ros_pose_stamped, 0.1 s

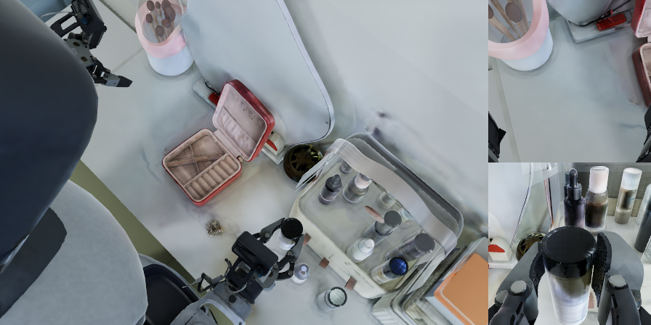R 338 -159 221, 100 7 0, 7 -100 0, 40. L 353 341 225, 78 -23 -58, -27 -96 1, 121. Camera 149 -224 1021, 26 25 -93, 70 -71 0
right_pose: {position: {x: 0.3378, y: -0.1587, z: 0.2211}, orientation: {x: -0.707, y: -0.024, z: -0.706, w: 0.024}}
right_gripper: {position: 0.0401}
left_pose: {position: {x: 0.3534, y: 0.3407, z: 0.2251}, orientation: {x: 0.881, y: -0.121, z: 0.453, w: 0.066}}
left_gripper: {position: 0.1206}

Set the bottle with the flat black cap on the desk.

right_pose: {position: {x: 0.3302, y: -0.1333, z: 0.1683}, orientation: {x: -0.705, y: -0.055, z: -0.705, w: 0.056}}
right_gripper: {position: 0.0277}
